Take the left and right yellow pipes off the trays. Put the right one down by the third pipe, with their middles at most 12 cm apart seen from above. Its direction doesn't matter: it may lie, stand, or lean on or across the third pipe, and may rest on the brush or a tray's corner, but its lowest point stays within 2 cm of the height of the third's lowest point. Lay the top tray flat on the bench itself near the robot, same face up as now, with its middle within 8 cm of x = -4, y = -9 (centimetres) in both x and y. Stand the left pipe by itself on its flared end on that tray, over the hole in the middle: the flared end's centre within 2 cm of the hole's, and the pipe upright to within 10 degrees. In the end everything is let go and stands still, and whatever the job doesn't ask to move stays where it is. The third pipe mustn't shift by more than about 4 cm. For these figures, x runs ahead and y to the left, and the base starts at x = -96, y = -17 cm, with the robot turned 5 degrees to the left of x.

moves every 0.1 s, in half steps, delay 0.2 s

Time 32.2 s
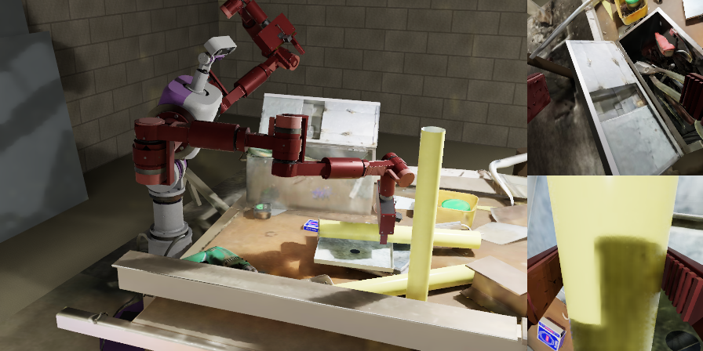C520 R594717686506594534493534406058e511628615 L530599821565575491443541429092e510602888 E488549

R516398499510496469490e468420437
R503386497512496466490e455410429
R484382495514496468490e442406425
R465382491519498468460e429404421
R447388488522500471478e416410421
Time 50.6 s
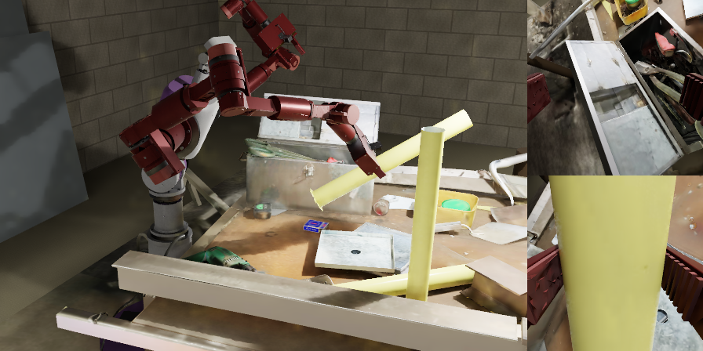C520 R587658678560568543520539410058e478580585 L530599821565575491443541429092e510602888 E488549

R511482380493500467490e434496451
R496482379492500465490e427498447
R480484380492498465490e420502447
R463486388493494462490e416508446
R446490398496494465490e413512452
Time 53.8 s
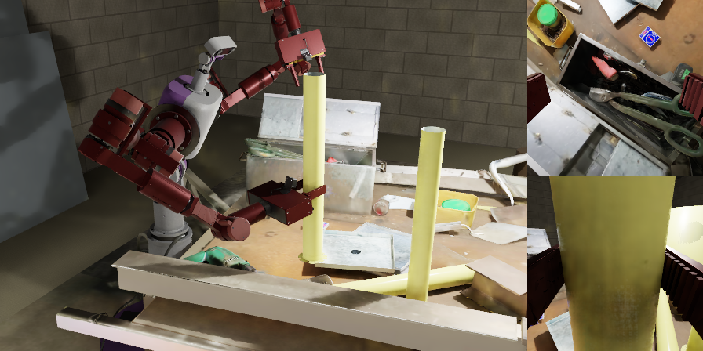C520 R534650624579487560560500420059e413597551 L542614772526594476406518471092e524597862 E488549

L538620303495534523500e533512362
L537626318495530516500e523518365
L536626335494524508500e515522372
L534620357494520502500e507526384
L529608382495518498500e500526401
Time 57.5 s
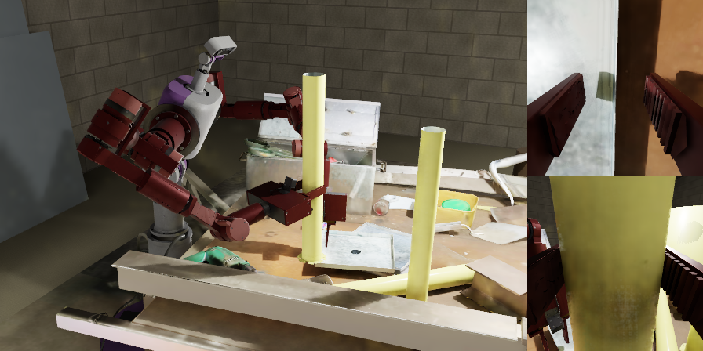C520 R533650623579487560560500420059e412597551 L542721675497598481401500516040e526628777 E488549

L502504499
L500504500500502500500
L500502500
L500502500
Le501512502
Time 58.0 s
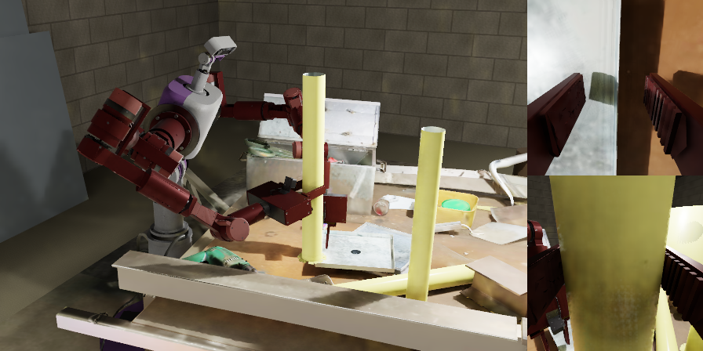C520 R533650623579487560560500420059e412597551 L542722675497598481401500516040e526629777 E488549

Le501512502
hold
hold
hold
L503500501500500500460
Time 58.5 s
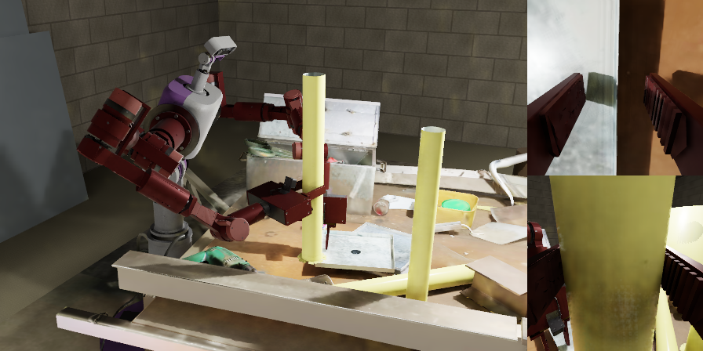C520 R533650623579487560560500420059e412597551 L542723675497598481401500517040e526631777 E488549

L502500499500500500460
L500500500500500500483
hold
hold
hold
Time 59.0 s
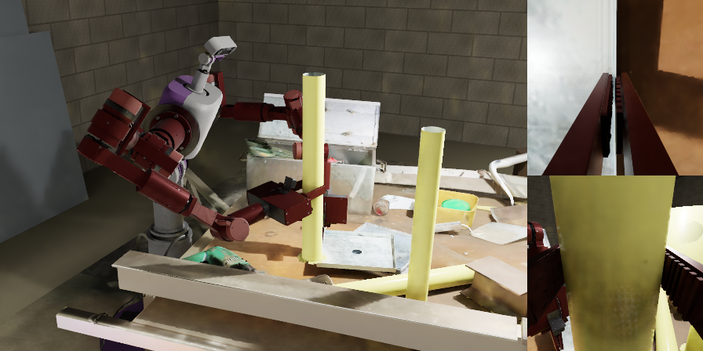C520 R533650623579487560560500420059e412597551 L543723675497598481401501517002e526631777 E488549

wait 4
L500486500
L500474500499500498499
L502470499
L500470500499500496499
L500470500
L502478499499502496499
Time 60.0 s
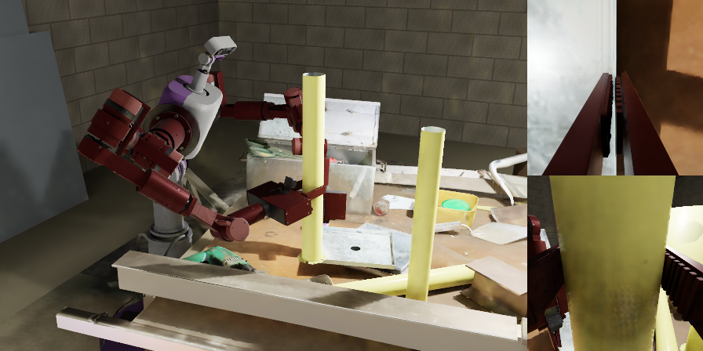C520 R533650623579487560560500420059e412597551 L542719675498598481401501516002e527628777 E488549

L503492501
hold
hold
hold
hold
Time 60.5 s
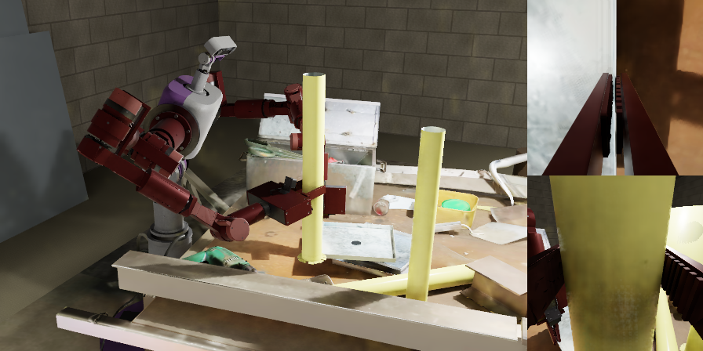C520 R533650623579487560560500420058e413597551 L542716675499598480401503516002e527626779 E488549

L494500502e501498502
L473506507502504499499e503498508
L448512516504506499499e506496513
L426516526504508499499e510494522
L406518535502512499499e514492527
L391516544501516497499e515492531
L383512553501516497499e513492531
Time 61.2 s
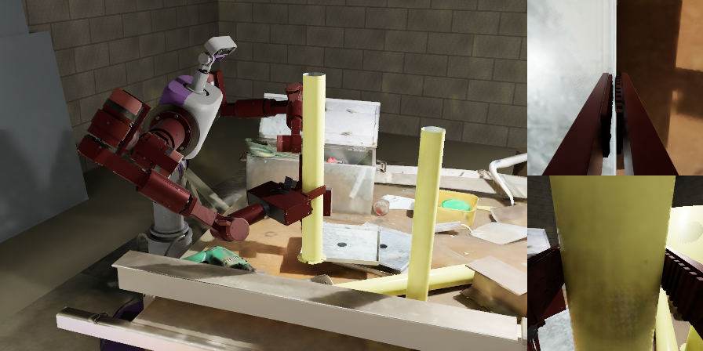C520 R533650623579487560560500420059e413597551 L528719679499598482402503521002e529625782 E488549

L379510559500516500499e512492530
L383506564498516501499e512492530
L393502565498516501499e510492528
L410498559499514503499e508494523
L432496547499510503499e507496519
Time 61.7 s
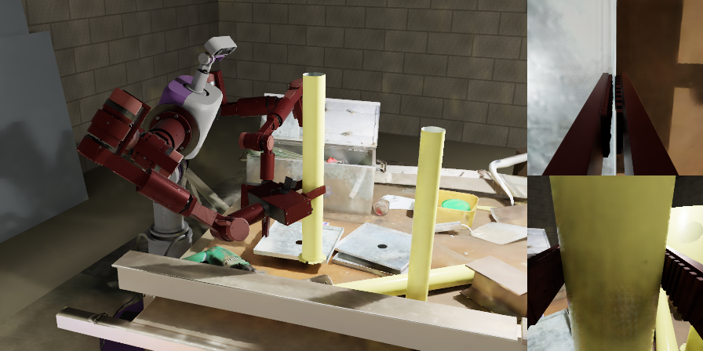C520 R533650623579487560560500420059e413597551 L497722695497598482406503535002e532623789 E488549

L461498528e504496511
L486500509e501498504
hold
hold
hold
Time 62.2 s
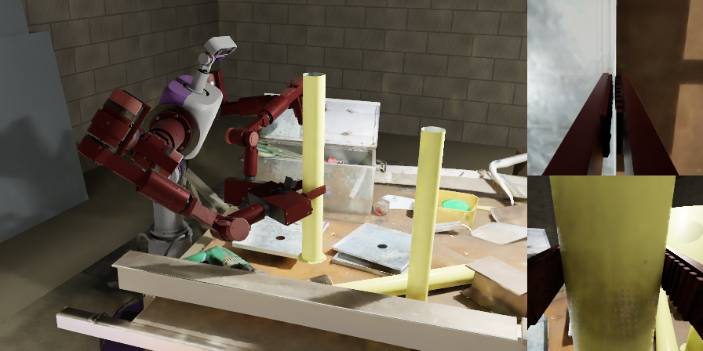C520 R533650623579487560560500420058e413597551 L485721703495598482408502540002e533622792 E488549

hold
L501506502
L501512502
L500514500
L500512500
L500510500e505524507
L500510500e505528507
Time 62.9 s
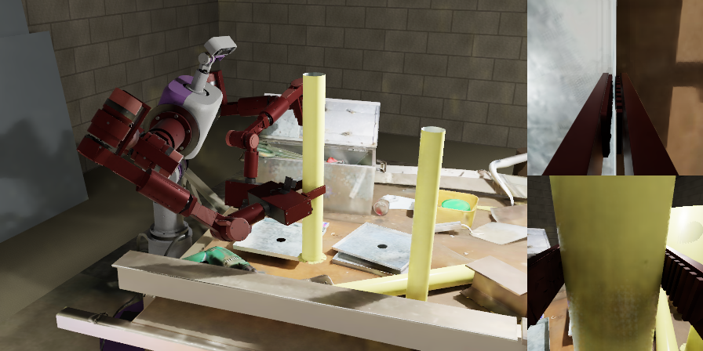C520 R533650623579487560560500420058e413597551 L485724703495598482408503540002e534624792 E488549

L498510501
L501508502498500501499
L501508502
L500506500
L500506500
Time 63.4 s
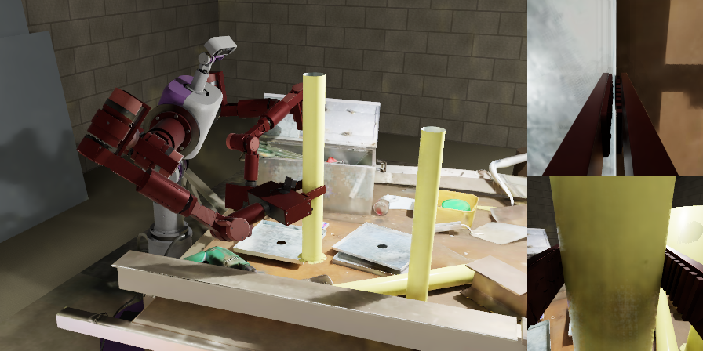C520 R533650623579487560560500420058e413597551 L486726703495598481408503540002e534628793 E488549

L500506500e501522504
L500504500e501524504
L498506501
L500504500
L500504500
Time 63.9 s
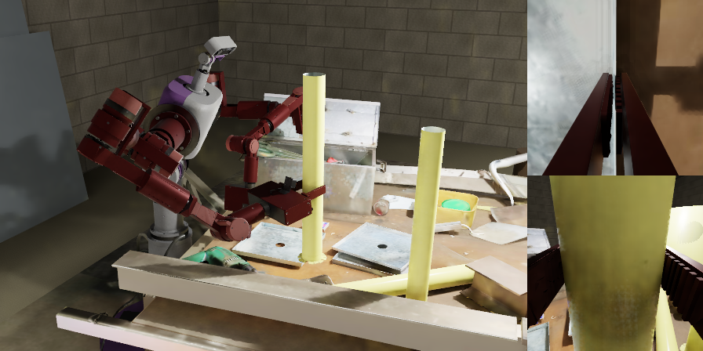C520 R533650623579487560560500420058e413597551 L485728703494598481409503540002e534632794 E488549

L500504500
L501504502e501520504
L500504500e501524504
L500506500
L500504500
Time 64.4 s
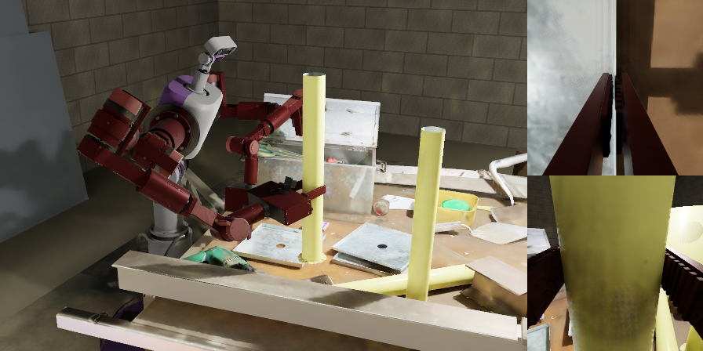C520 R533650623579487560560500420058e413597551 L485729703494598481409503540002e535634794 E488549

L500504500
hold
hold
Le499512503
Le499512503
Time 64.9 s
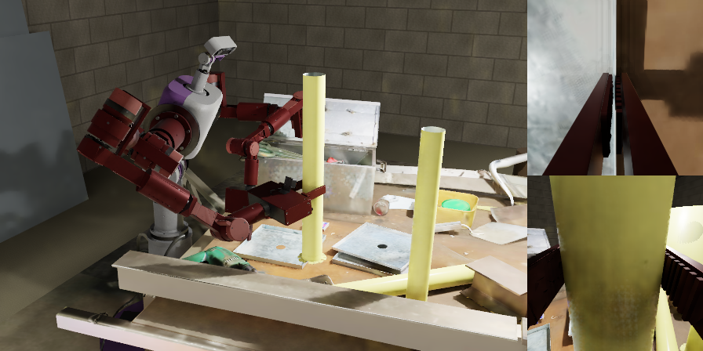C520 R533650623579487560560500420058e413597551 L485730703495598481409503540002e535636794 E488549

hold
hold
hold
L500500500499500498540
L500500500499500498540
L501500502500500500540
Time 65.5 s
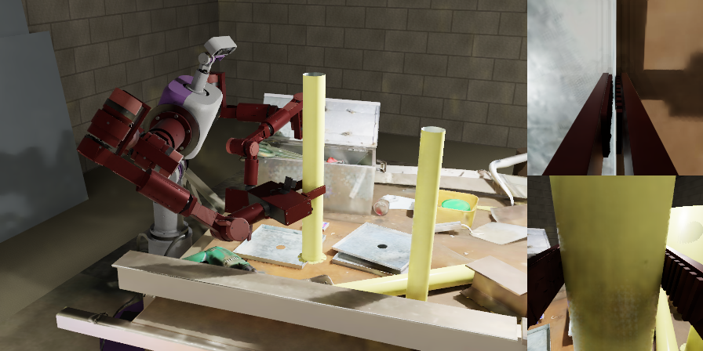C520 R533650623579487560560500420058e413597551 L485730703495598481409503540010e535637795 E488549

L501498502500500500540
L500498500500500500538
L500500500500500500517
hold
hold
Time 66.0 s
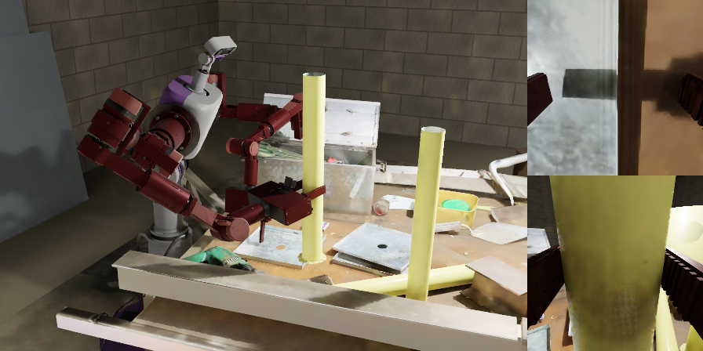C520 R533650623579487560560500420058e413597551 L485730703495598480409504540091e535637795 E488549

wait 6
L510496505e502494506
L538484517503500501500e510480528
L573466532504498505500e516462554
L596444545503494509500e520444582
L611420550498494511500e516432600
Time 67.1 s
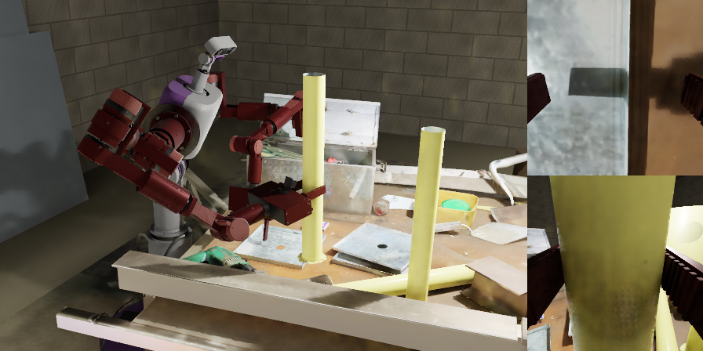C520 R533650623579487560560500420058e413597551 L490728706494598482409502541092e536634800 E488549

L613396552489494512500e509424618
L606374550484494514500e497422626
L598356544477496512500e486426625
L581348539470498511500e475432623
L568348531467500507500e469442612
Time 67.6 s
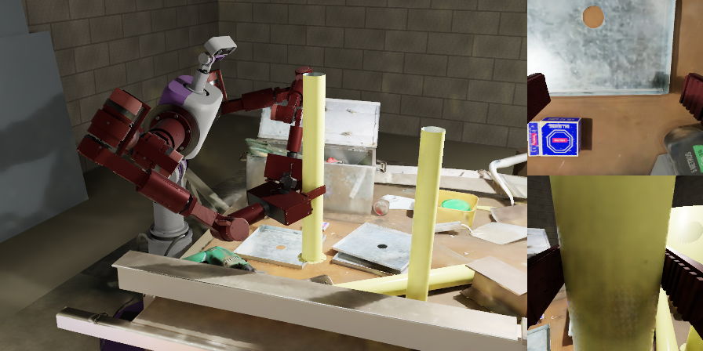C520 R533650623579487560560500420058e413597551 L518702718483595474408494539092e538616827 E488549

L552360527468498505500e467454594
L535390522475498502500e472470571
L522432514485500499500e482482540
L508474506494500500500e493492515
L501494502
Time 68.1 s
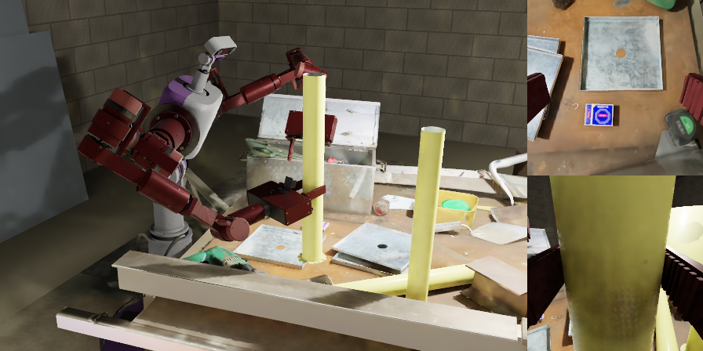C520 R533650623579487560560500420058e413597551 L532667725478584450408500540092e532604852 E488549

hold
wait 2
R496500514497496499490e516488503
R490510550493484498490e556470510
R480526596494472500490e608462518
R469538629496464501490e645468526
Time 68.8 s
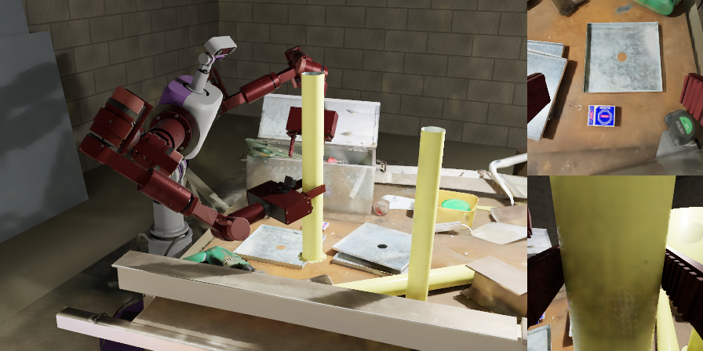C520 R533650626577487562562499422058e417596552 L532665725478583449408500540092e531603853 E488549

R461540638503462501490e655488533
R458538623507468502490e640508532
R468526579508480504490e591514523
R487512530503492503490e536508511
R498502505
